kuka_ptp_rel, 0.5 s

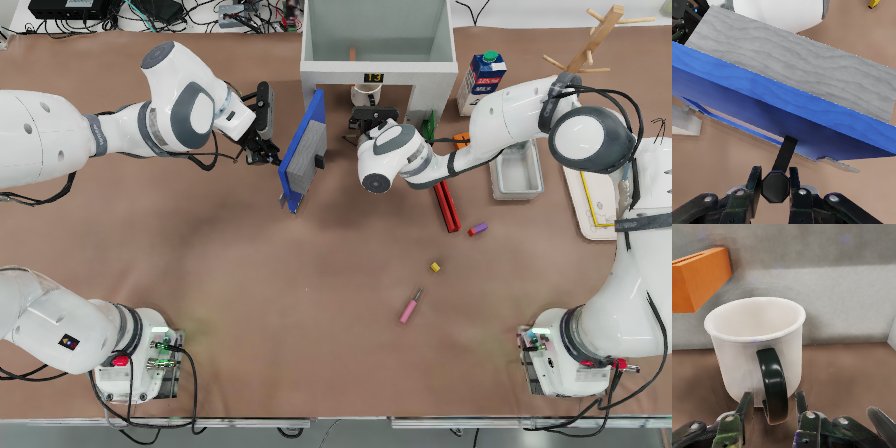R joints 6 65 44 -94 -138 113 128, 661 -75 34, 91 -2 -41, -2 -100 0, 36. L joints -29 -5 -7 -139 -36 144 80, 402 182 210, -1 -42 -91, -100 -4 3, 23. Camera -89 21 1043, 35 1 -94, 0 -100 -1

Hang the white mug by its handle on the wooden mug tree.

R: PTP_REL {A1 -0.19, A2 0.04, A3 0.14, A4 0.05, A5 0.04, A6 0.39, A7 0.04}
R: GRIP(0.3)
L: GRIP(0.0)
